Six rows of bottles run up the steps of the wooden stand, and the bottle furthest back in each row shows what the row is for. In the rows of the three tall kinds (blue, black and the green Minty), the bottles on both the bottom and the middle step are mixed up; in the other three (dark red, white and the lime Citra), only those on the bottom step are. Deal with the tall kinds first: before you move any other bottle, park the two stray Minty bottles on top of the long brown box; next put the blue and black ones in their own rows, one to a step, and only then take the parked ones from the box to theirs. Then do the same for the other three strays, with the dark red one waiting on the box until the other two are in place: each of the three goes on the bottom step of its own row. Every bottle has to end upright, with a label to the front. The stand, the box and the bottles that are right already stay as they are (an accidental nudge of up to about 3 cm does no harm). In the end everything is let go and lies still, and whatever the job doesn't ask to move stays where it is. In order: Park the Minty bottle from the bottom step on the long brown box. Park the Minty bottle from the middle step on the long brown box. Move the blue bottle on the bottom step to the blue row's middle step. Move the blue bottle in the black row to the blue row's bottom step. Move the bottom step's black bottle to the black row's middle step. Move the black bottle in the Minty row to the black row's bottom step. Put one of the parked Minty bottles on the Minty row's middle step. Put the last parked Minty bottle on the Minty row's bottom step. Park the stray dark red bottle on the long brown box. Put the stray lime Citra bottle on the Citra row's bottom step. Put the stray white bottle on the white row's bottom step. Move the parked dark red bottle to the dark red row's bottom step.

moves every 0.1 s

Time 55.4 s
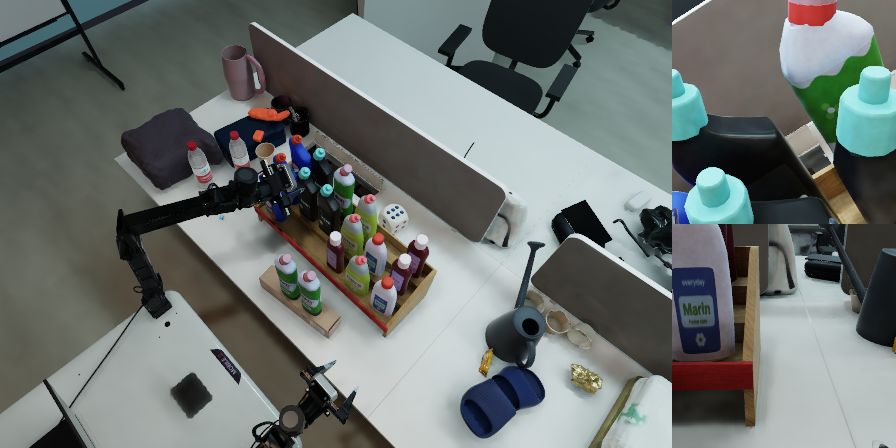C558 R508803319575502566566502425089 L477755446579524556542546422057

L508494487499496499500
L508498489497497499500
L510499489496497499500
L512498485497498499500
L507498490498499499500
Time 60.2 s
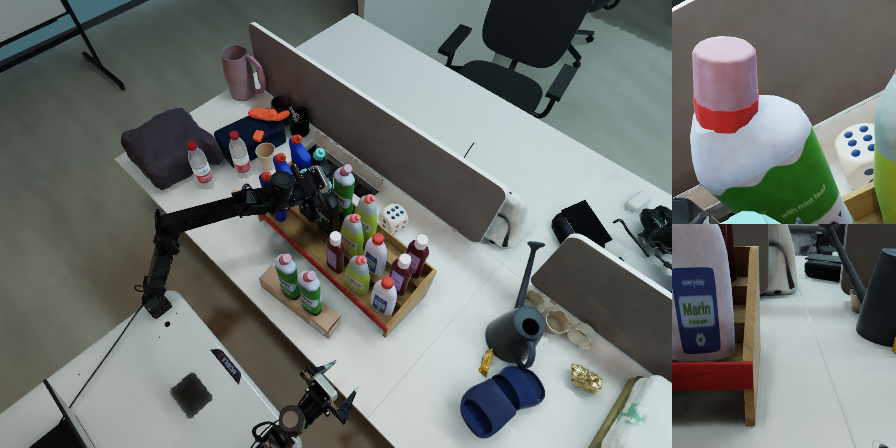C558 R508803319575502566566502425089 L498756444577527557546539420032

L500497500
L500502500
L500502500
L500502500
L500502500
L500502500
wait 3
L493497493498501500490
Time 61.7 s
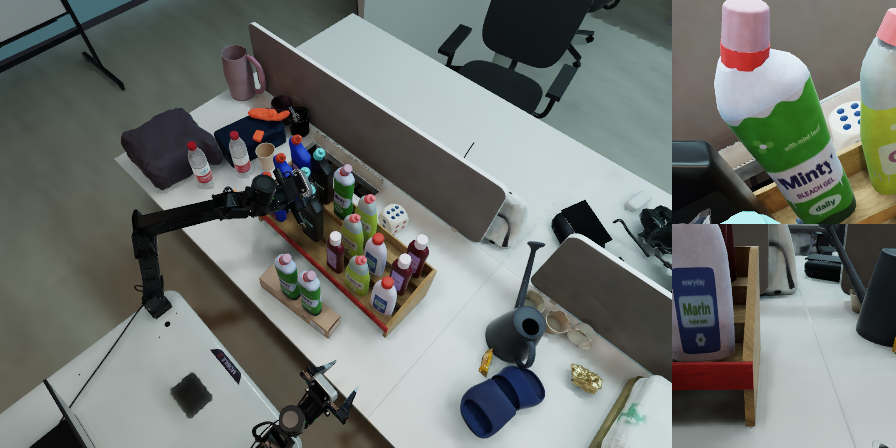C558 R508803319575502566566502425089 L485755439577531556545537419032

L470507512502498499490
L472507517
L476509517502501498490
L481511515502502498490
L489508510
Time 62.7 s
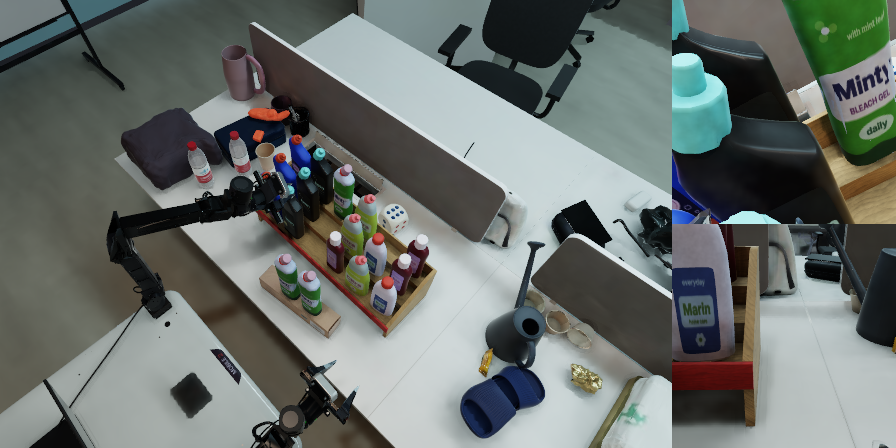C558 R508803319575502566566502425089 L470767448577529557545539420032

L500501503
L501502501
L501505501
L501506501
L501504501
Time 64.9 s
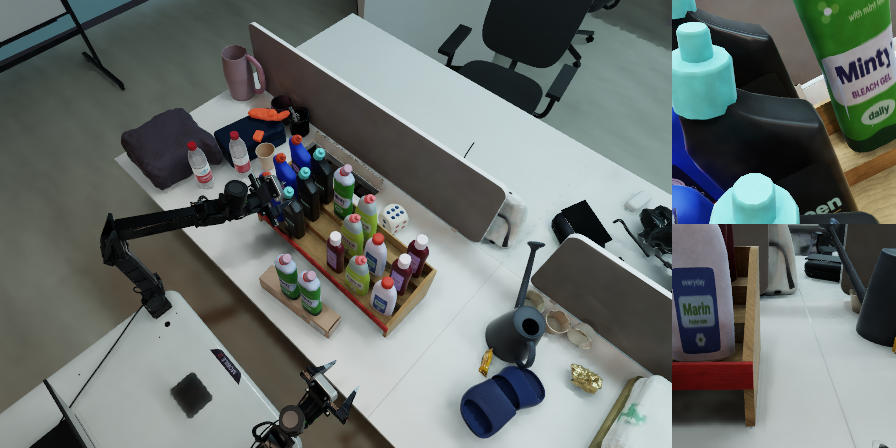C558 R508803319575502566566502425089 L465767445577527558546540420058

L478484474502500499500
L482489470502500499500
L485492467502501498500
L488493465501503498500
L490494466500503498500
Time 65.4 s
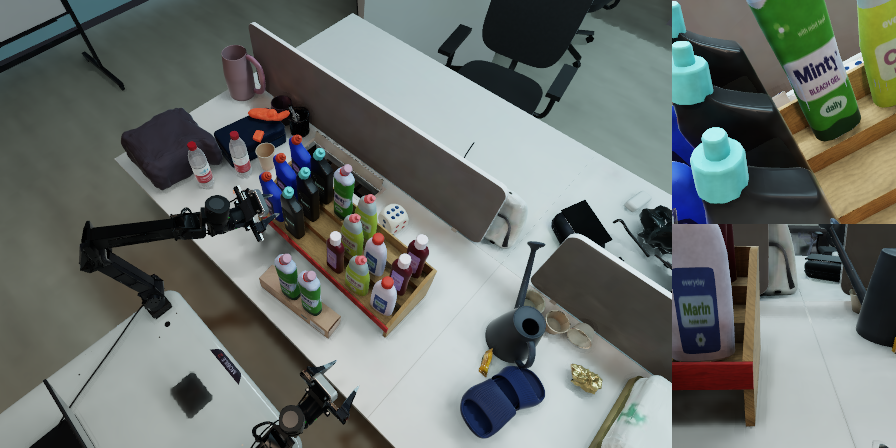C558 R508803319575502566566502425089 L458763429580524556544541420058

L492495465500503497500
L493497464500502497500
L495496465500502497500
L495495465500502497500
L496496465500502497500
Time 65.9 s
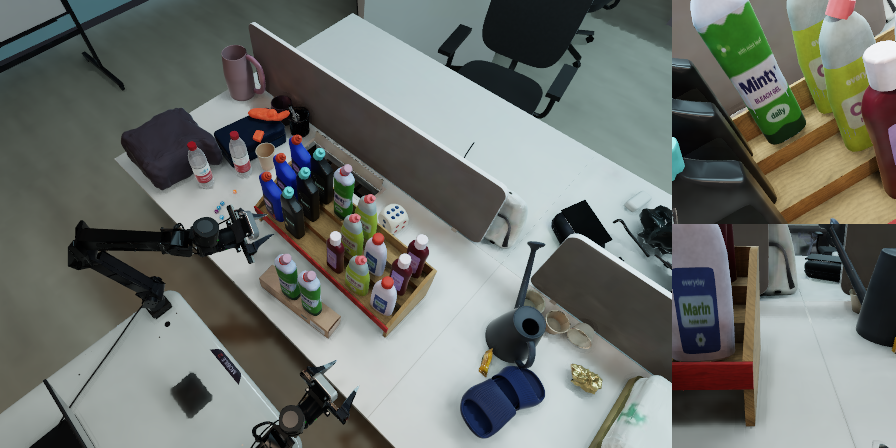C558 R508803319575502566566502425089 L456761411584521550539541418058

L496497465500502497500
L498498466500501497500
L499497466500501497500
L499497480
L501499483500500498500
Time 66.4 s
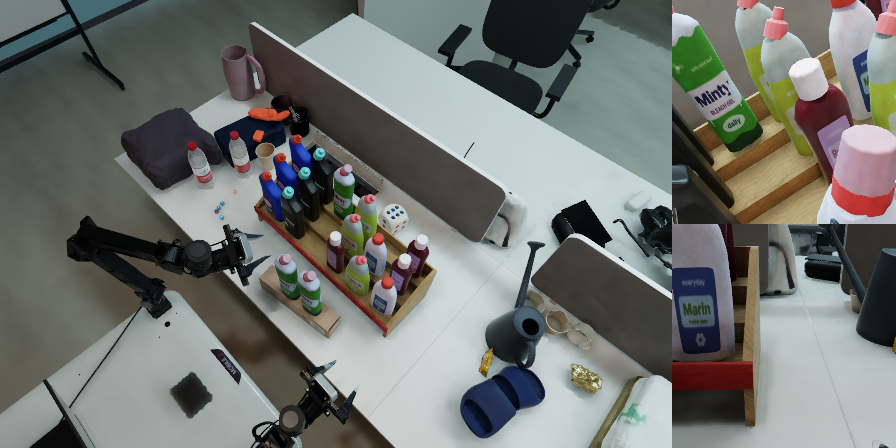C558 R508803319575502566566502425089 L455761396586518547537541416058

L502500481
L503500478500501499500
L502499488
L502497491
L502496490
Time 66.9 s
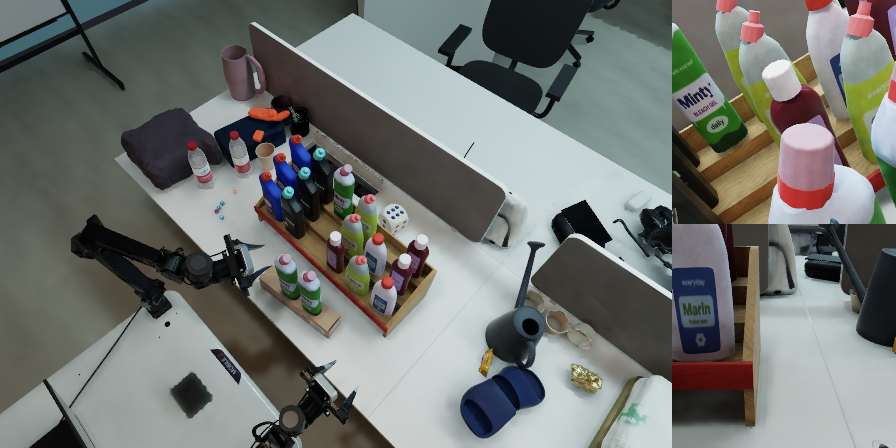C558 R508803319575502566566502425089 L456763388587518546535542416058

L502496490499500498500
L501496492
L501496493
L502496493499500498500
L502496493
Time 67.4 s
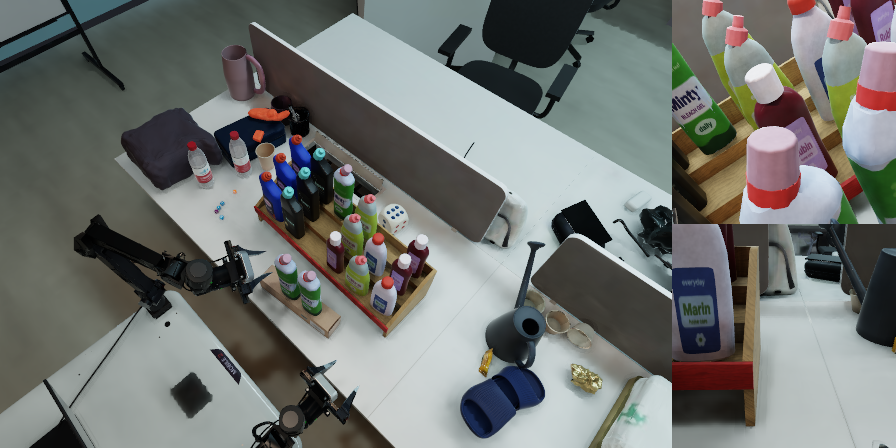C558 R508803319575502566566502425089 L457763384587518545534542416058

L502496494
L501496497
L500496499
L500495500
L500495500
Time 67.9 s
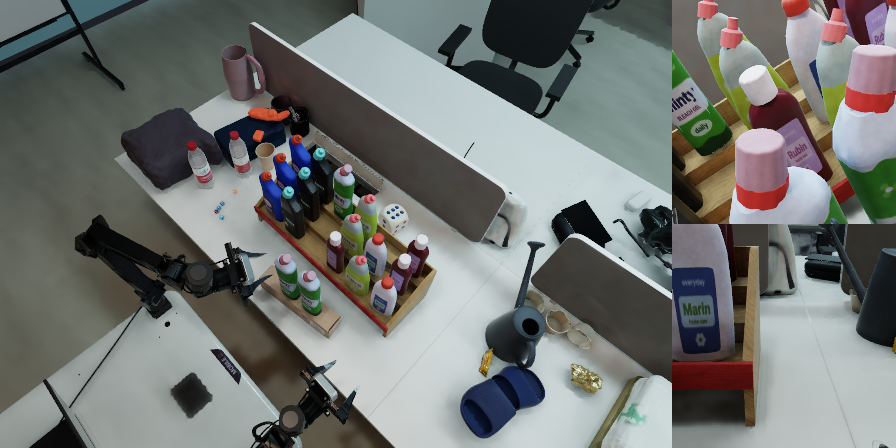C558 R508803319575502566566502425089 L457763383588518545534542416058

L500495500
L500496500
L500497500
hold
hold
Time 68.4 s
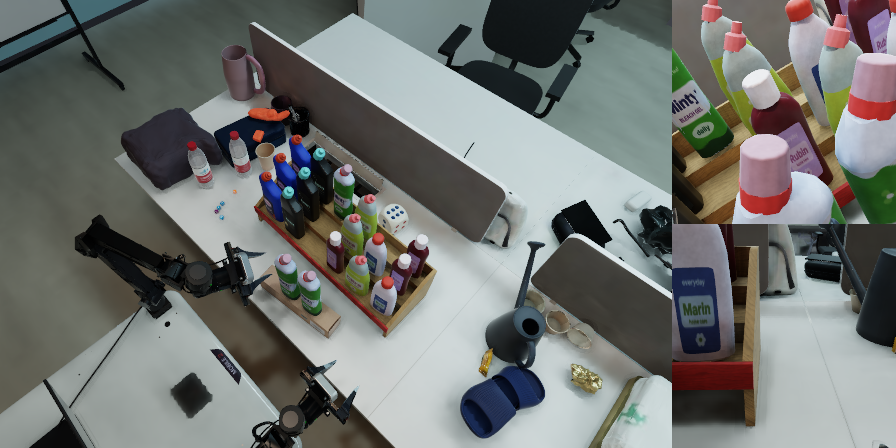C558 R508803319575502566566502425089 L457762383588517545535541416058

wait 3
L509503505
L519505510500499499500
L525507512501498499500
L526507512
L524506512
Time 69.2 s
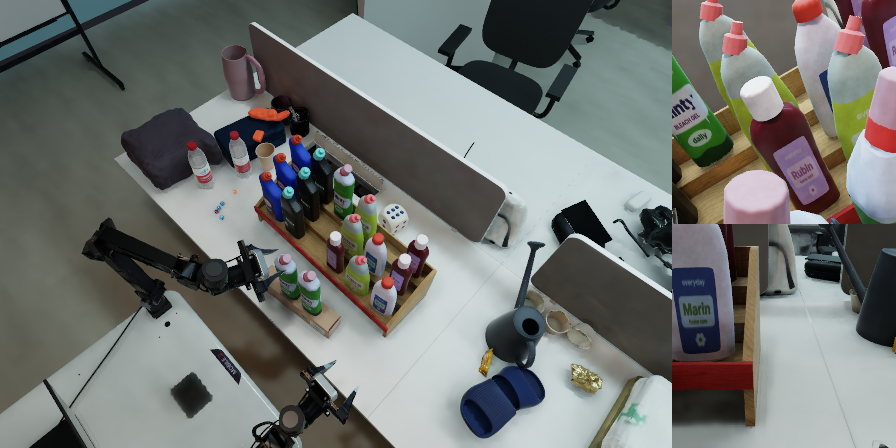C558 R508803319575502566566502425089 L466765387586517548538540417058

L521505511
L512502505
L508501503500501500487
L507500503500501500487
L505501502500501500472
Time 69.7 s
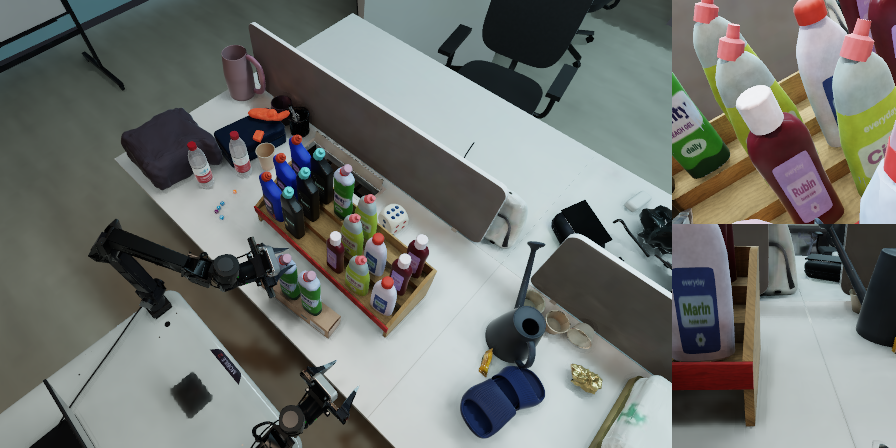C558 R508803319575502566566502425089 L471767390586516548538540417041

L502500501501501500478
L501499500501501500472
L501499500501501500479
L501493500500501500472
L500486500500501499472
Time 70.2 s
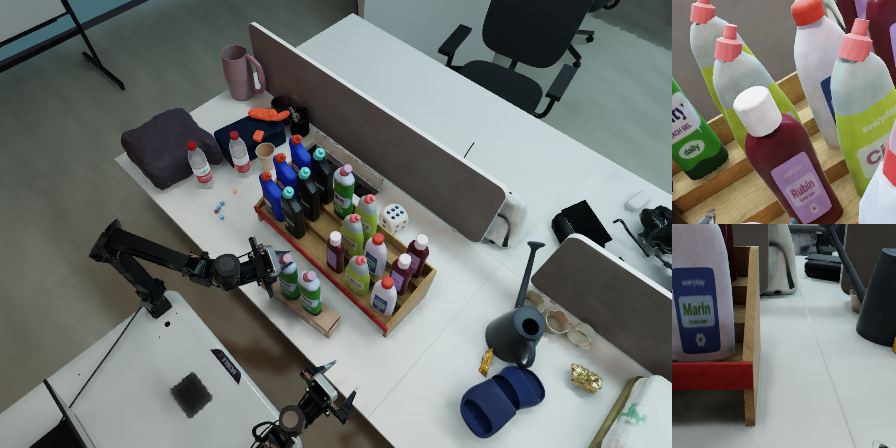C558 R508803319575502566566502425089 L472767390587517547537540416028

L500481503500500499472
L500475506
L501476505500499496490
L500481503500499495490
L500487502500499496490
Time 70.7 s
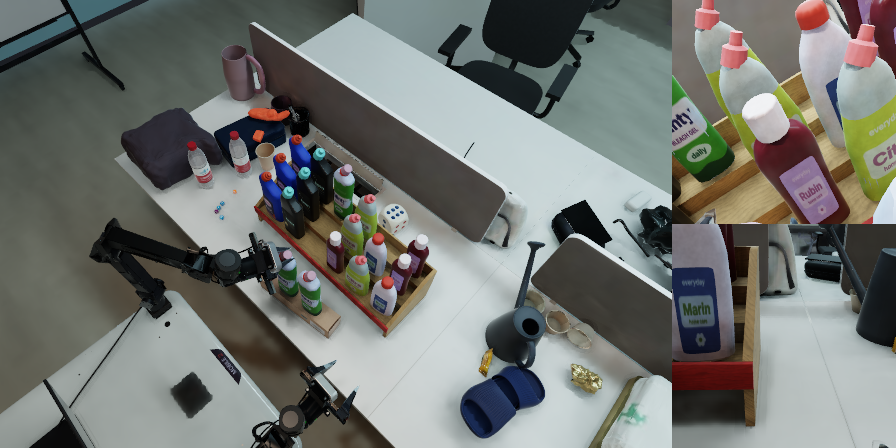C558 R508803319575502566566502425089 L472764391586519547536542417028

L500487502500499496490
L500486502500499495490
L499485502500499495490
L499486502499499495490
L499489502499499496490
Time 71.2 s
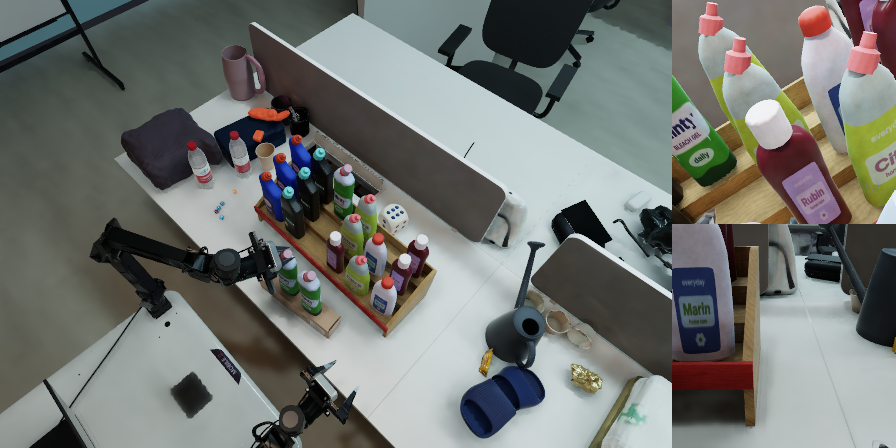C558 R508803319575502566566502425089 L472762391586518547537541417028

L499493501
L499497500
hold
hold
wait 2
L504492508
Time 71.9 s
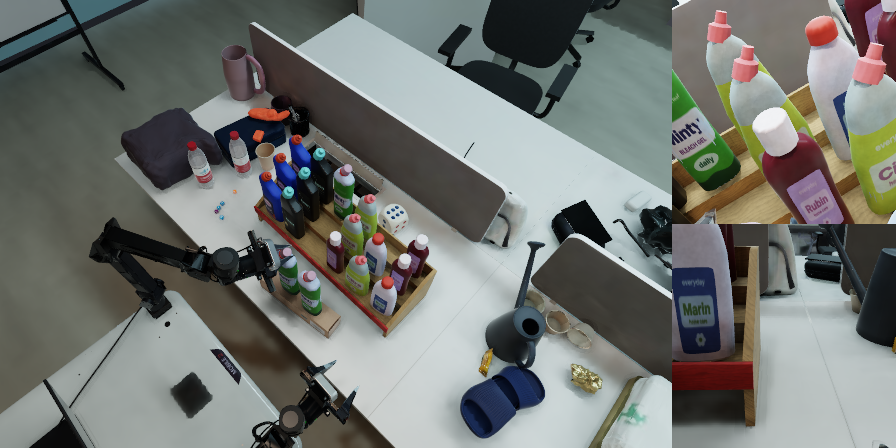C558 R508803319575502566566502425089 L472760392586516548538540417028

L507484515500501500490
L512482523
L515488525501503502490
L518495526501504504490
L519496526501504503490
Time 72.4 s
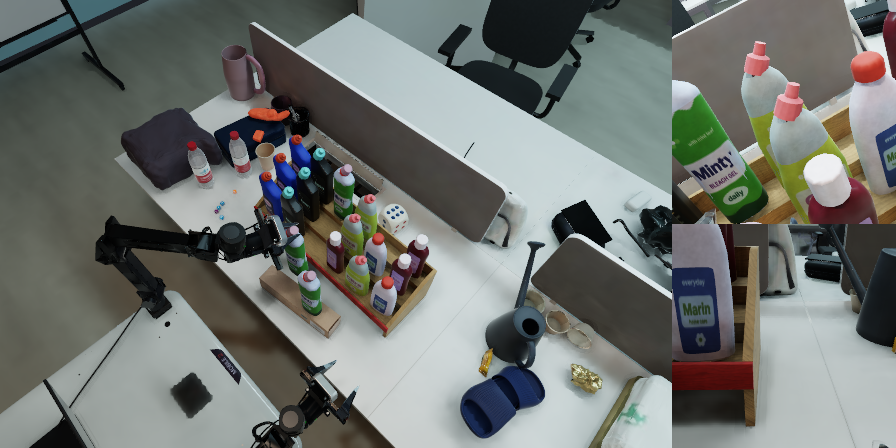C558 R508803319575502566566502425089 L478751405587515548539539417028

L520495526501505502490
L520495525501505502490
L520495526501505502490
L520496526501505502490
L521497526501505502490
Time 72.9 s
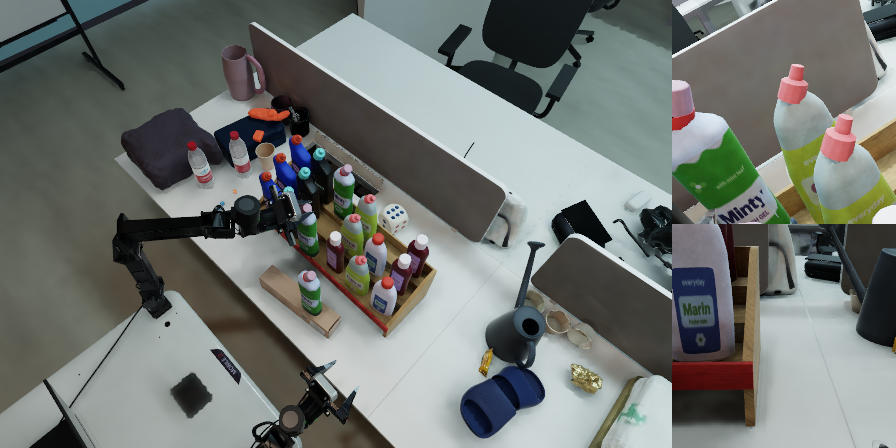C558 R508803319575502566566502425089 L487748420588515545536540416028

L521497525501506501490
L522498524500506501490
L522498524500507501490
L523500524500507501490
L521503522500507501490
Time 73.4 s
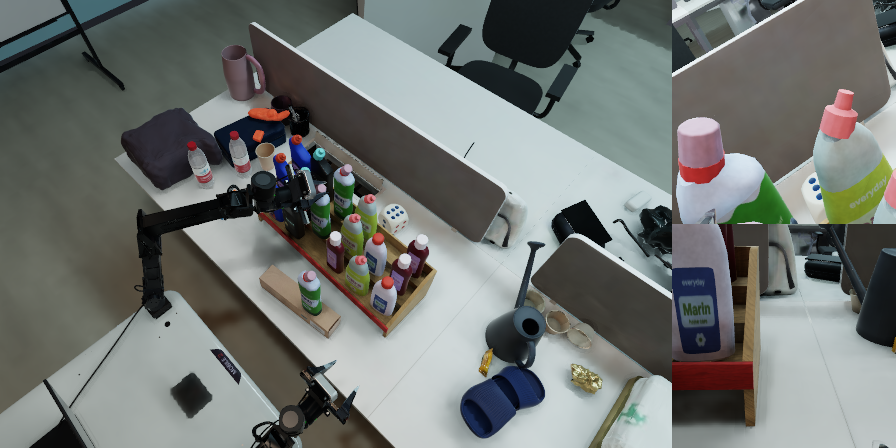C558 R508803319575502566566502425089 L497746435590515540532540414028

L515505512500505501490
L511510506500505501490
L510512504500505500490
L510511503500505499490
L509508503501504498490
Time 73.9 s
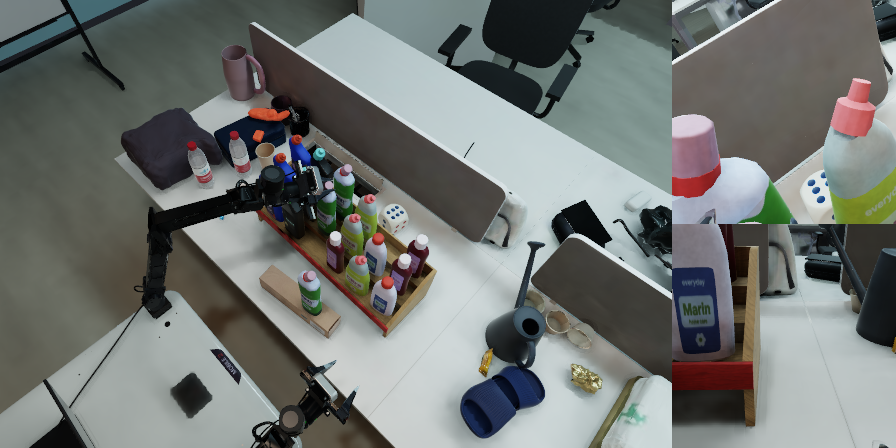C558 R508803319575502566566502425089 L501751439591517537528540413028

L506508502501503499490
L504508499
L503508497
L503508496
L502506496
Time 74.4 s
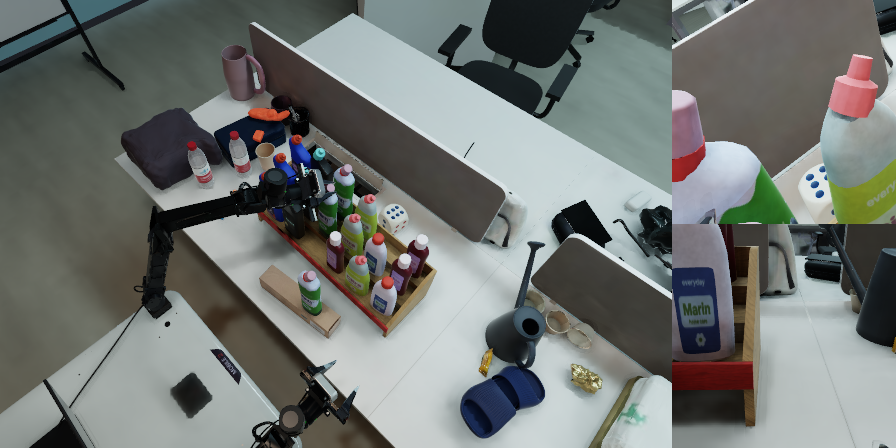C558 R508803319575502566566502425089 L502756441592517536527540413028

L501501497500502499530
L500499498500501499530
L500502498500501501524
L501515498498501505506
L502522497498502507500
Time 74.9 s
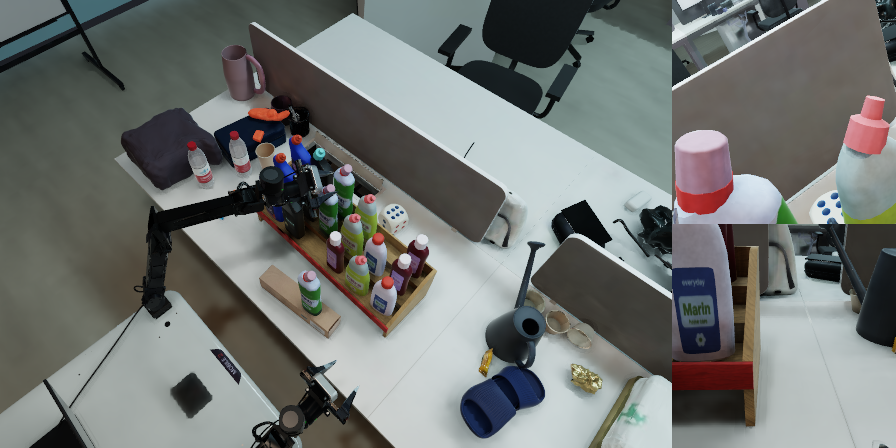C558 R508803319575502566566502425089 L502749441592509537530541414057

L502523497497502507500
L502523497497502507500
L501521498498501506500
L502516499498501504500
L501509499
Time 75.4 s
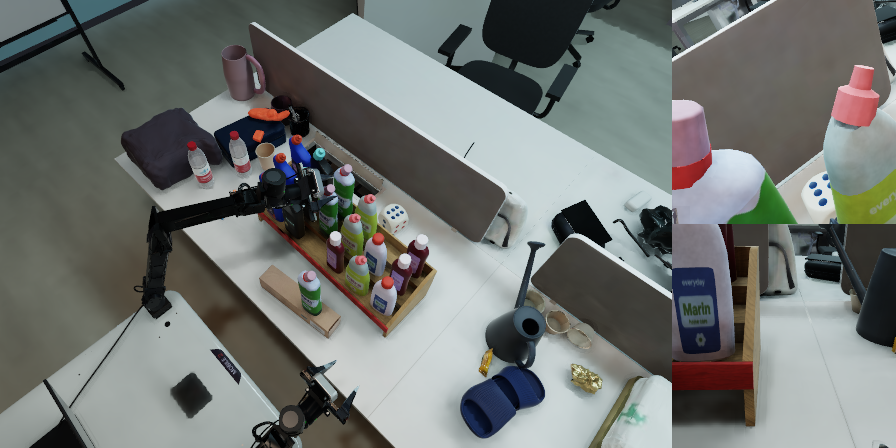C558 R508803319575502566566502425089 L502754440592515536528541413057

L501503499
hold
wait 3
L489497496
L479493491
L473487485501499500500
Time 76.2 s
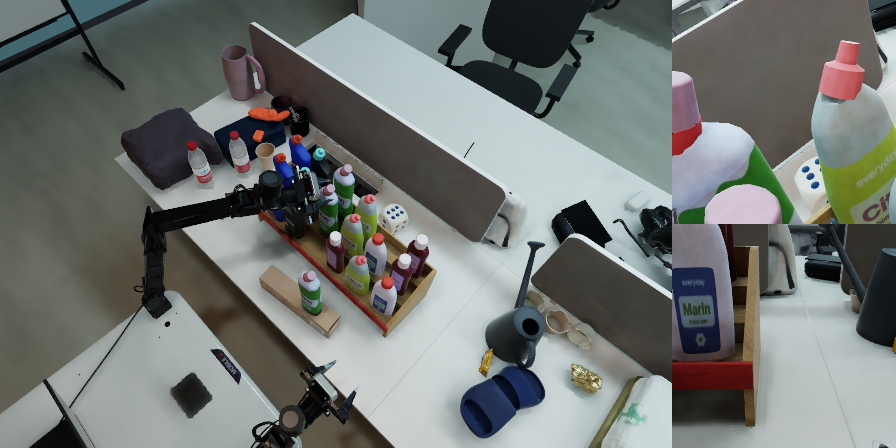C558 R508803319575502566566502425089 L497755438592517536526540412057

L471483482502497499500
L475490477501497501500
L479496474500497503500
L482499471499497504500
L484500470498497503500
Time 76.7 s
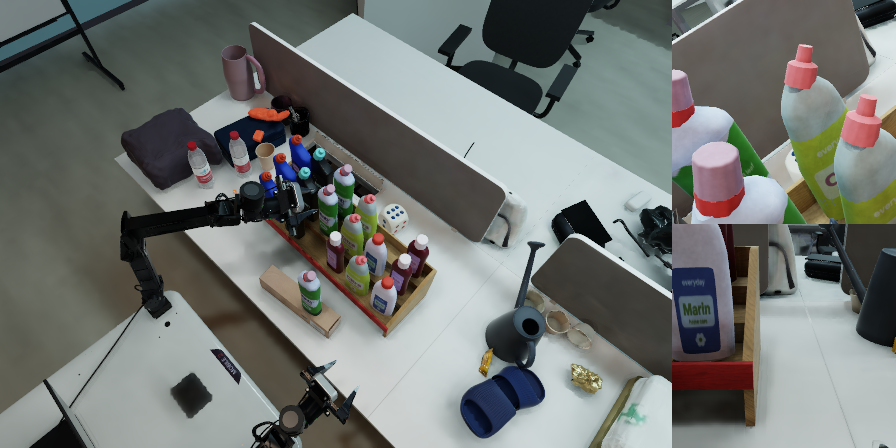C558 R508803319575502566566502425089 L487751425591520538527542413057

L485501470497497503500
L486502470497497503500
L487502469498497502500
L488502469498497502500
L488502470498497502500
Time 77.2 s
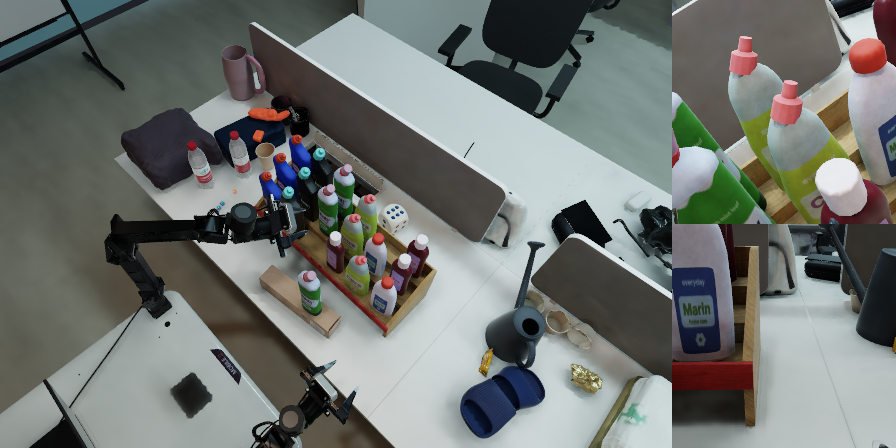C558 R508803319575502566566502425089 L482752409589524538526541413057

L488503470498497502500
L489503469498496502500
L489504469497496503500
L489504470497496503500
L490502471498496502500
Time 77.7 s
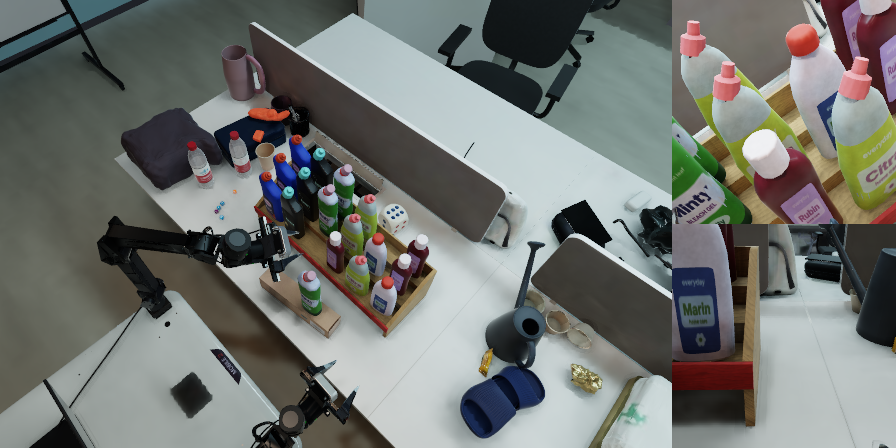C558 R508803319575502566566502425089 L478754392587530539526540412057

L492503470498496501500
L494505470498497502500
L496504483499497502500
L497504486499497502500
L497504485499496501500
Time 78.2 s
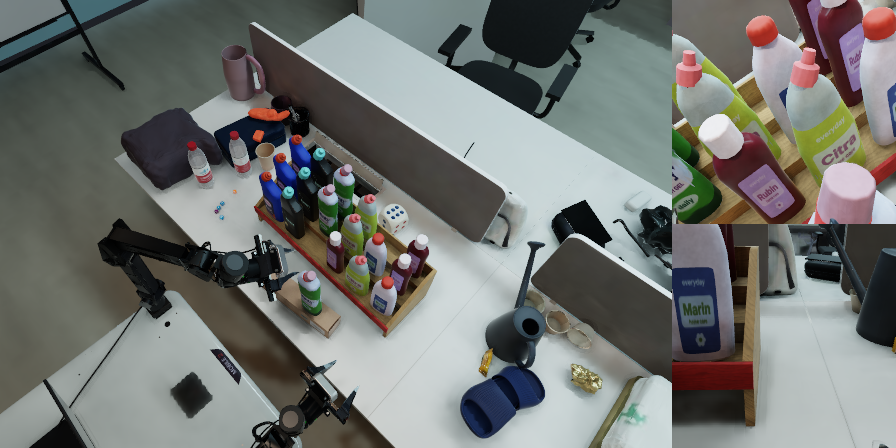C558 R508803319575502566566502425089 L476756380585533540527539412057

L497505482500497502500
L498503490
L498502494500497501500
L499502494
L499503492
